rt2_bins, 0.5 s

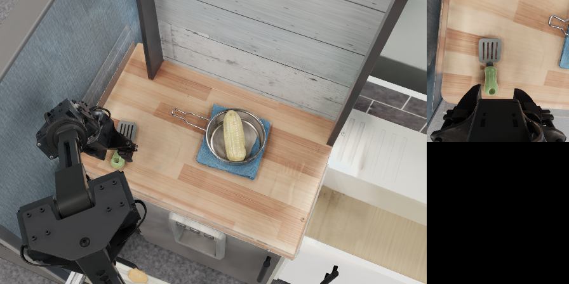R 228 171 46, 16 -21 -96, 22 -94 25, 44. Camera -17 -105 850, 37 16 -92, 39 -92 0

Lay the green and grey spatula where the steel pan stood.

0 128 128 155 127 127 128 2
